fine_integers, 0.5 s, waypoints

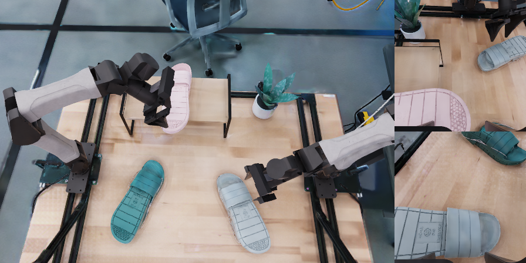R -87 -174 112, -21 67 -71, 94 35 5, 73. L 111 123 261, -11 -70 -70, -99 7 8, 74. Camera -314 23 1041, 43 0 -90, 2 -100 1
-8712,-17416,11239,-13815,-20354,-6244,7272,11098,12335,26137,16987,-17557,6163,7392

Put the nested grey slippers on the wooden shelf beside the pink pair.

-8704,-17438,11208,-13815,-20354,-6244,7272,-904,12465,27780,16879,-17094,7676,7385
